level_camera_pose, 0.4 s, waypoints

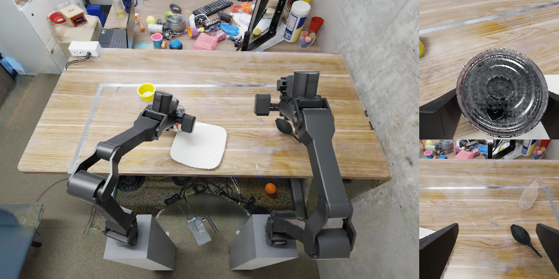R 235 570 493, -1 62 79, 100 0 1, 86. L -113 750 561, 22 67 70, 95 0 -30, 63. Camera 862, 2 86 52, 100 -2 0
R559642373499562579600500501086 L472687390522567570595500470063

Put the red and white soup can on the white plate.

L493691371540567562584500446022
